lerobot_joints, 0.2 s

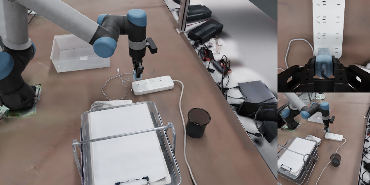R joints -195 -70 104 -124 -90 -20, 586 -18 110, 0 0 -100, 9 -100 0, 26. Camera 453 -783 776, 13 68 -72, 98 -18 0
{"j1.pos": -194.9, "j2.pos": -69.6, "j3.pos": 104.1, "j4.pos": -124.4, "j5.pos": -90.2, "j6.pos": -20.3, "grip.pos": 30}

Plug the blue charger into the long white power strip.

{"j1.pos": -195.0, "j2.pos": -68.2, "j3.pos": 105.3, "j4.pos": -126.9, "j5.pos": -90.2, "j6.pos": -20.4, "grip.pos": 0}
